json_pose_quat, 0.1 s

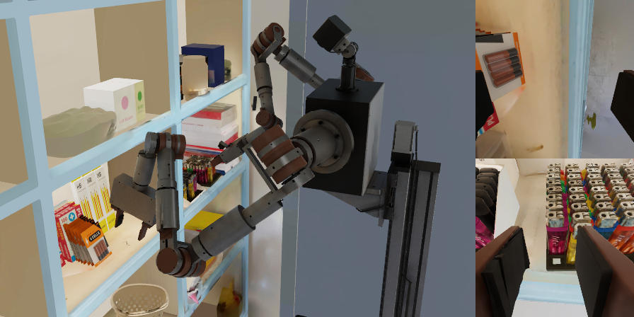R 470 -182 110, 81 6 -58, 8 -100 0, 30. L 459 439 120, 31 -2 -95, -95 3 -31, 72. Camera -332 1594 830, 35 -87 -34, -93 -37 0
{"right": {"position": [0.470, -0.182, 0.110], "rotation": [0.017, -0.889, -0.035, -0.456], "gripper": 0.030}, "left": {"position": [0.459, 0.439, 0.120], "rotation": [0.103, -0.685, 0.712, -0.116], "gripper": 0.072}}

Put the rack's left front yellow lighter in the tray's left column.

{"right": {"position": [0.474, -0.208, 0.107], "rotation": [0.017, -0.888, -0.042, -0.457], "gripper": 0.028}, "left": {"position": [0.459, 0.440, 0.121]}}
